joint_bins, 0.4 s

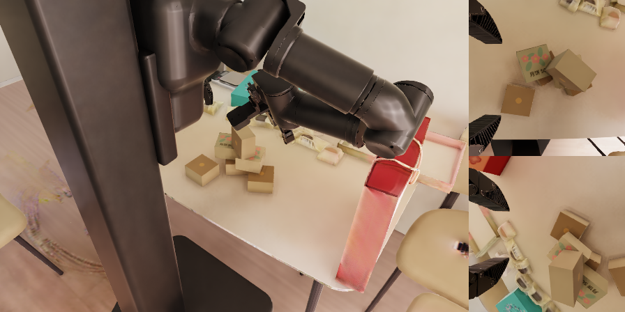R joints -33 -69 88 -150 81 29 76, 273 -160 252, 48 5 -88, 42 86 28, 75. L joints -2 51 -45 -149 -34 74 -70, 233 133 212, 4 -34 -94, -99 -14 0, 105. Camera -519 -587 905, 61 47 -65, 61 -79 0

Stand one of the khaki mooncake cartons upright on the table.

113 124 129 127 137 75 125 163 128 128 128 128 128 128 128 255
